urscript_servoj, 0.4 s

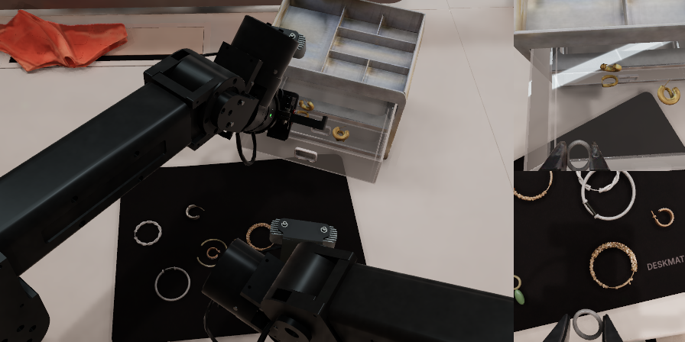R joints 57 97 66 -48 23 64, 235 -61 69, 41 -7 -91, -17 -99 0, 18. L joints -37 125 119 -41 -13 -13, 474 -36 166, 62 -24 -75, -36 -93 0, 16. Camera 0 -13 713, 56 -1 -83, -2 -100 -1
servoj([0.9999, 1.6957, 1.1544, -0.8459, 0.4046, 1.1255]) # right
rq_move(203) # right
servoj([-0.6520, 2.1902, 2.0704, -0.7235, -0.2268, -0.2289]) # left
rq_move(207) # left

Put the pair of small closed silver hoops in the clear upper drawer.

servoj([0.8221, 1.5303, 1.0835, -0.8665, 0.3733, 0.9459]) # right
rq_move(216) # right
servoj([-0.6603, 2.4432, 2.3742, -0.7391, -0.2550, -0.2365]) # left
rq_move(221) # left
